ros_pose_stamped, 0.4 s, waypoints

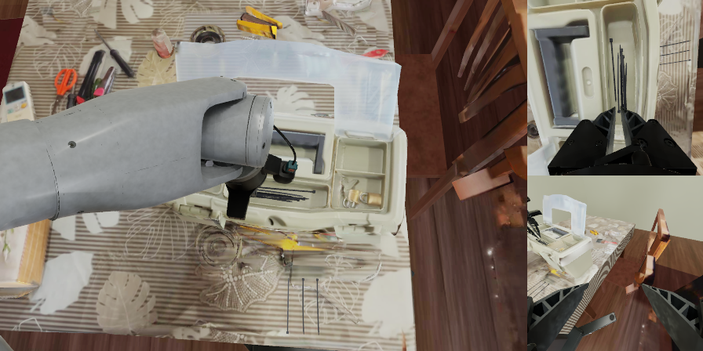R 256 -395 266, 77 31 -56, 39 -92 3, 78. L 384 86 173, 8 -1 -100, -99 14 -8, 7. Camera 161 10 859, 33 7 -94, 2 -100 -6
right_pose: {position: {x: 0.2562, y: -0.3950, z: 0.2663}, orientation: {x: -0.864, y: -0.182, z: -0.462, w: 0.083}}
right_gripper: {position: 0.0784}
left_pose: {position: {x: 0.3835, y: 0.0861, z: 0.1726}, orientation: {x: -0.656, y: 0.754, z: -0.029, w: 0.026}}
left_gripper: {position: 0.0072}

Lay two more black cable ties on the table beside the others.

left_pose: {position: {x: 0.3820, y: 0.0880, z: 0.1579}, orientation: {x: -0.656, y: 0.754, z: -0.028, w: 0.025}}
left_gripper: {position: 0.0065}
